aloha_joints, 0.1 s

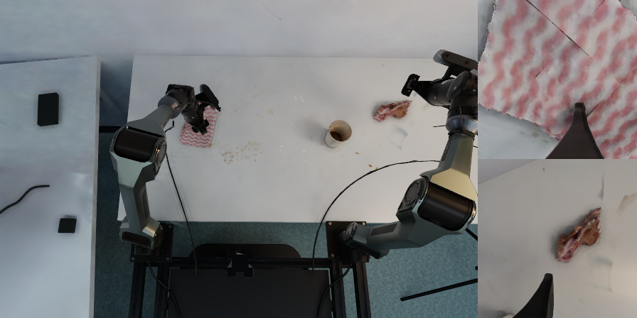R joints -25 94 -85 2 57 -6, 384 -455 239, 44 -18 -88, -37 -93 0, 100. L joints -14 117 -73 -9 45 47, 377 184 19, 7 -11 -99, -83 -55 1, 51. Camera -40 44 964, 30 0 -96, 3 -100 1
[-0.241, 2.041, -1.267, -0.149, 0.782, 0.829, 0.51, -0.430, 1.635, -1.482, 0.033, 0.998, -0.108, 1.00]

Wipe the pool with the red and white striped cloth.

[-0.131, 2.025, -1.242, -0.129, 0.819, 0.941, 0.50, -0.430, 1.635, -1.482, 0.033, 0.998, -0.108, 1.00]
